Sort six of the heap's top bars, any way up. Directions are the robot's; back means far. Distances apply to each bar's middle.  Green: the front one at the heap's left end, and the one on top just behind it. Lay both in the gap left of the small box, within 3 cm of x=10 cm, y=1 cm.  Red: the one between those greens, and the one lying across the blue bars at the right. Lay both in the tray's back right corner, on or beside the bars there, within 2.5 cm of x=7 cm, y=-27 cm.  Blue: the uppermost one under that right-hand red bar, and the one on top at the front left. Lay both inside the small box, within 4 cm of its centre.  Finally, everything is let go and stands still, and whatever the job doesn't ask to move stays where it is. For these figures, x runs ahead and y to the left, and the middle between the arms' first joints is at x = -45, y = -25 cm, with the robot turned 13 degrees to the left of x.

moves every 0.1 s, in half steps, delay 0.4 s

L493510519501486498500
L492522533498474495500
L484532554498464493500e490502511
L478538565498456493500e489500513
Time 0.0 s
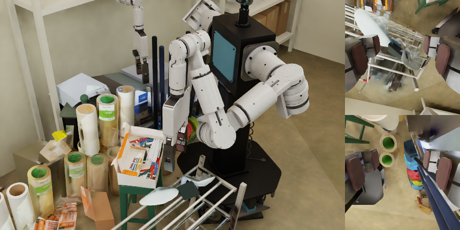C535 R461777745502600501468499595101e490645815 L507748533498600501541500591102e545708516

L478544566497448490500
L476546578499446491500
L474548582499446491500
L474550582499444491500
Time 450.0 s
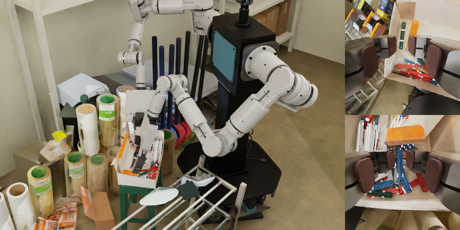C535 R461826652498585447401505511034e459698785 L460814591469594487490511599032e547755561

L500500500500500500511
hold
hold
L500502500500500500512
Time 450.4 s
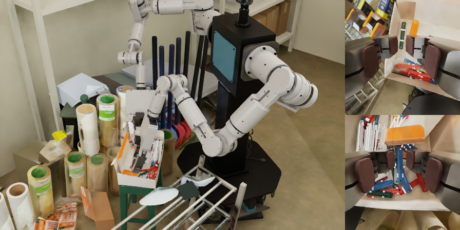C535 R461826652498585447401505511034e459698785 L460814591469594487490511599034e547755561

hold
hold
L500500500500500500511
hold
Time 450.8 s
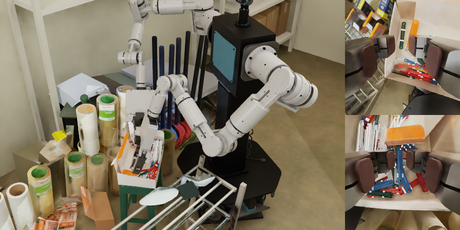C535 R461826652498585447401505511034e459698785 L460814591469594487490511599038e547755561

hold
L500498500500500500511
hold
hold
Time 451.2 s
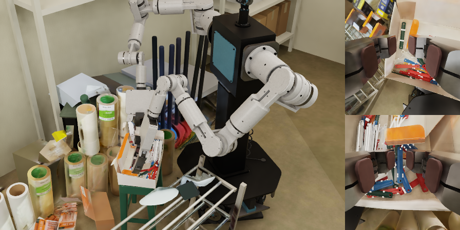C535 R461826652498585447401505511034e459698785 L460814591469594487490511599032e547755561

L500500500500500500511
hold
hold
L499500502500500500511
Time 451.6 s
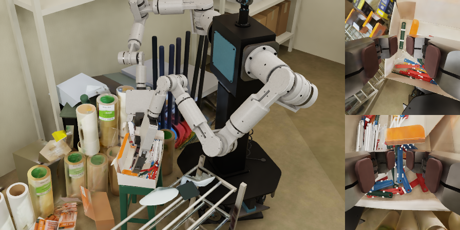C535 R462825652498585447401505511034e459698785 L460814591469594487490511599035e547755561

hold
hold
L500500500500500500511
hold
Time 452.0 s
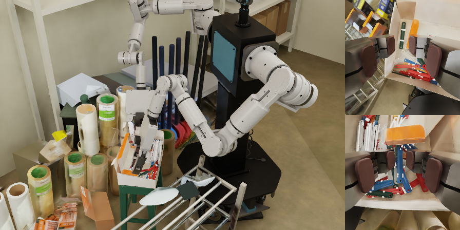C535 R462825652498585447401505511034e459698785 L460814591469594487490511599038e547755561

hold
L500500500500500500511
hold
R503498499
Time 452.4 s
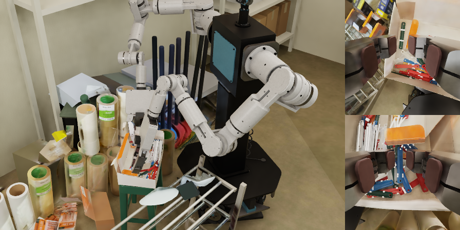C535 R462825652498585447401505511034e459698785 L460814591469594487490511599032e547755562

R504498499501500504500 L500500500500500500511
R504498499
R504498499
R503500499 L500500500500500500512
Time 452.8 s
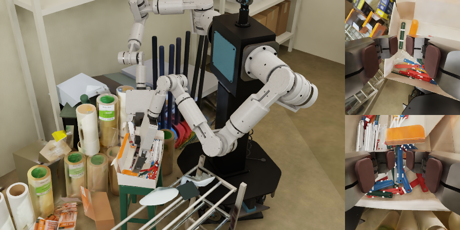C535 R462825652498585447401505511034e459698785 L460814591469594487490511599034e547755562

R504502499499500502500
R506502500
R506500500501500504500 L500500500500500500510
hold
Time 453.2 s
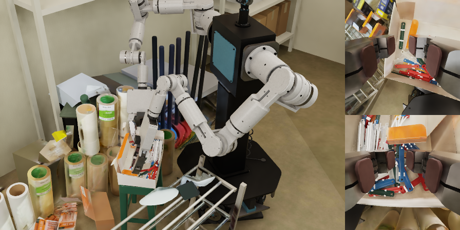C535 R462825653497585448401503511034e458697785 L460814591469594487490511599038e547755562

R503502497
R501504498 L500500500500500500512
R500504500
R500504500
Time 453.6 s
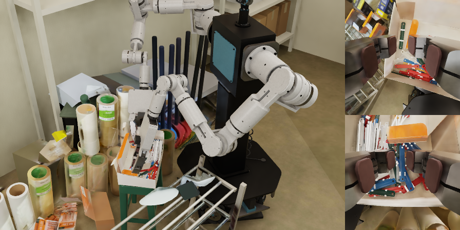C535 R463825653495585448401501512034e458696784 L460814591469594487490511599032e547755562

L498500499500500500511
R500504500
R500504500
R500504500 L501500498500498500511
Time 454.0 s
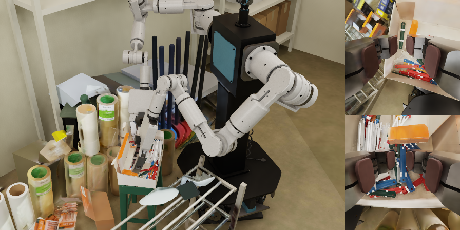C535 R463826653495585448401501512034e458696783 L460814591469594487490511599035e547755562

R500504500
R500500500
R500500500 L500500500500500500511
R500498500
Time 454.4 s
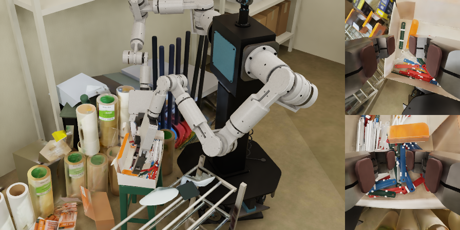C535 R463826653495585448401501512034e458696783 L460814591469594487490511599039e547755562

R501494503
R499496504 L500500500500500500511
R499500502
hold
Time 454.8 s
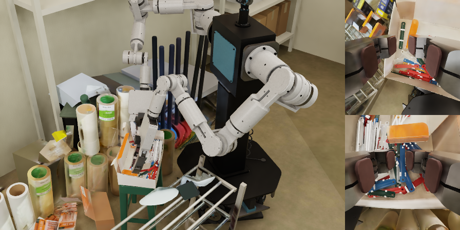C535 R463826653495585448401501512033e458696783 L460814591469594487489511599032e547755562

R500504500 L500500500500500500511
R500504500
R501504498
R500504500 L500500500500500500511
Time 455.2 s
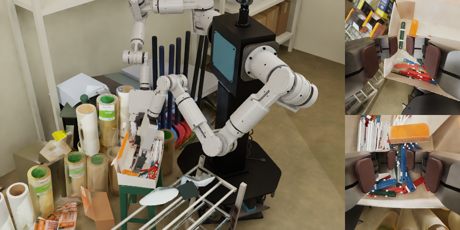C535 R464826653495585448401501511034e458696784 L460814591469594487490511599035e547755562

R500504500
hold
R500500500 L500500500500500500511
hold
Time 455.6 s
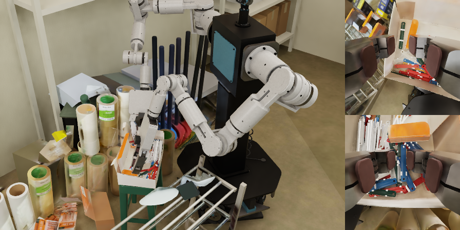C535 R464826653495585448401501511034e458696784 L460814591469594487489511599041e547755562

R499500502
R499498502 L500500500500500500511
hold
hold
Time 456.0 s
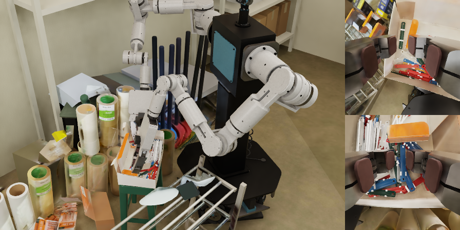C535 R463826653495585448401501512033e458696784 L460814591469594487489511599032e547755562

L500500500500500500511
hold
hold
L502500501500500500511
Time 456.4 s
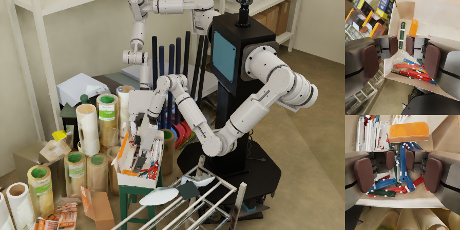C535 R463826653495585448401501512033e458696784 L460814591469594487489511599034e547755562

hold
hold
L498500499500500500511
hold
